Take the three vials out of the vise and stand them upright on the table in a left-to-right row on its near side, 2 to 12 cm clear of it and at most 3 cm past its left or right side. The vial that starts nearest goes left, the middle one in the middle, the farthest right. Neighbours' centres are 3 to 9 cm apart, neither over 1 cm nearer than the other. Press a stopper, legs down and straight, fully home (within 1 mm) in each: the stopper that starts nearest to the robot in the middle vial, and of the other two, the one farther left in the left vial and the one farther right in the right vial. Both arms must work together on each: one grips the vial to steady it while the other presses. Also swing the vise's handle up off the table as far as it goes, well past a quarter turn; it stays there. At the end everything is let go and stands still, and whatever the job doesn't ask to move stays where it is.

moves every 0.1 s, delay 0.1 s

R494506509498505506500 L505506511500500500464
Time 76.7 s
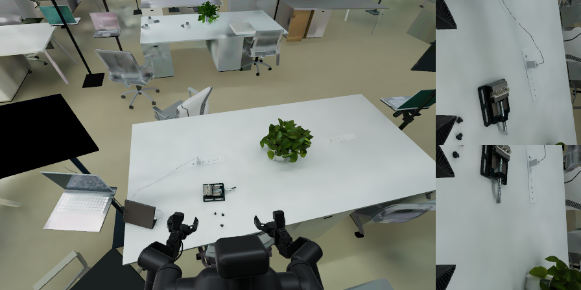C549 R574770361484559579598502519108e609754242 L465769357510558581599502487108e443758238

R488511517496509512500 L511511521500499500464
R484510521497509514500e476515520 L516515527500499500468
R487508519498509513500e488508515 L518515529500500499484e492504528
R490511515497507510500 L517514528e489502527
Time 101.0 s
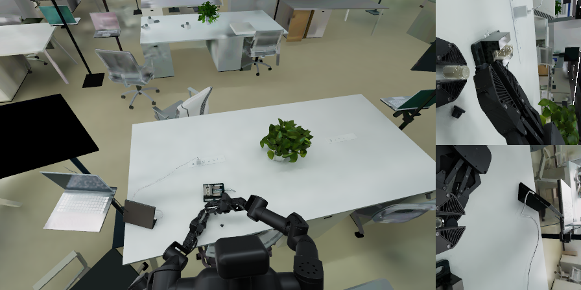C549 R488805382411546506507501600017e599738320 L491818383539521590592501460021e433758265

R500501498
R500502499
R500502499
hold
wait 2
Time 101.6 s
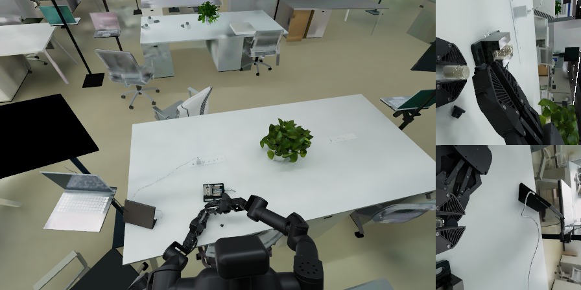C549 R489805382411546506506500600017e599738320 L491818383539521590592501460021e433758265

hold
R500502499
R501505499
R502506499
R502506500
R501506500
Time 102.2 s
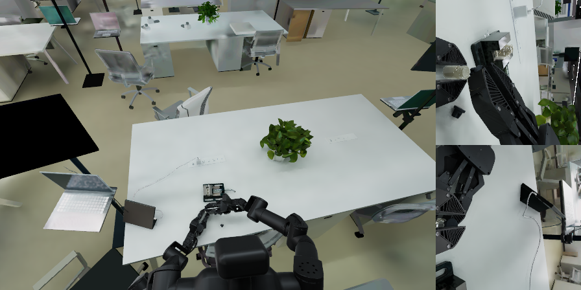C549 R489807382411546505506500600017e598739320 L491818383539521590592501460021e433758265

R500506499
R500505499
R500503499
R500502498
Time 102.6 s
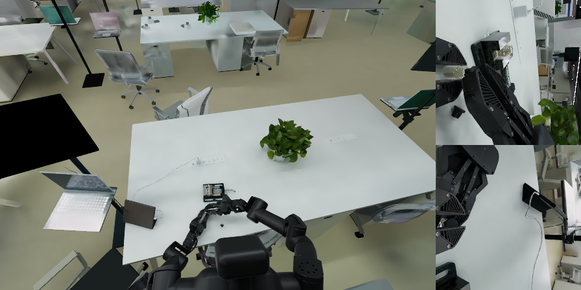C549 R489809381411546505506501600017e597740319 L491818383539521590592501460021e433758265

R501502501
R502501504
R502501504
R501501503
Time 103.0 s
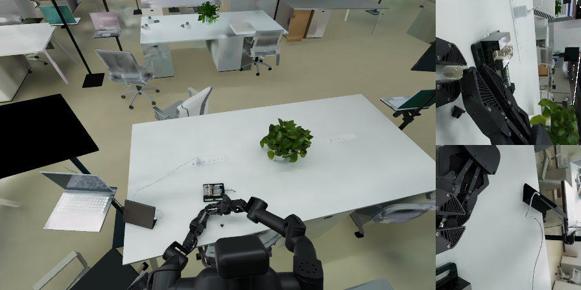C549 R489810381411546505506501600017e597740319 L491818383539521590592501460021e433758265

R500501502
R500501500
R500501499
R499503499
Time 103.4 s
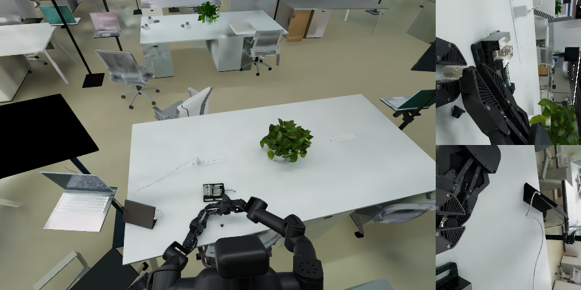C549 R489810382411546505506500600017e596740319 L491818383539521590592501460021e433758265

R500506500
R500507500
R500505500
R500502500
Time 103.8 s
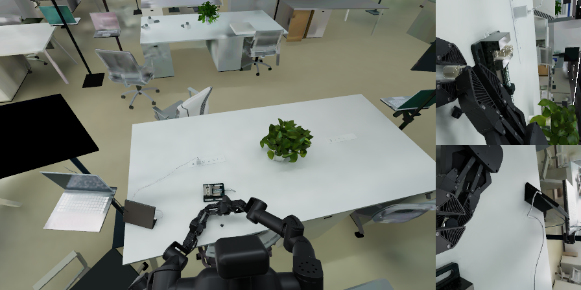C549 R489811382411545505506500600017e595741319 L491818383539521590592501460021e433758265

R500502499
R501502499
R501502499
R501502499
R501502499
R500502499
hold
R501501499500500500514
R501499499500500500509
R500498500500500500508
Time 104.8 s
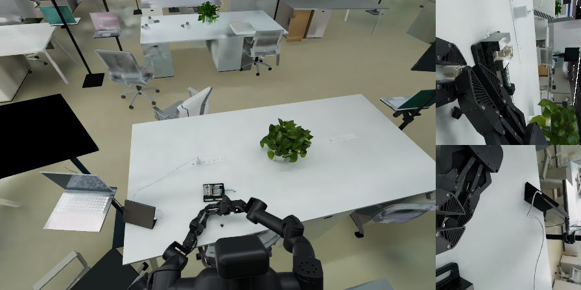C549 R489812382411545506507500600024e595741319 L491818383539521590592501460021e432758265

R500496499
R500491500
R500487501
R501488503501500500481
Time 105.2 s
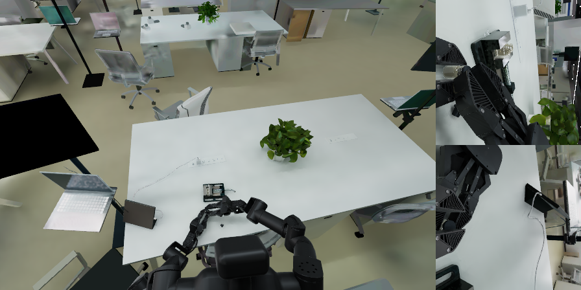C549 R489810381411546505506501600026e597740319 L491818383539521590592500460021e433758265

R502492504501500501481
R501498503501501501485
R500502503
R500503502
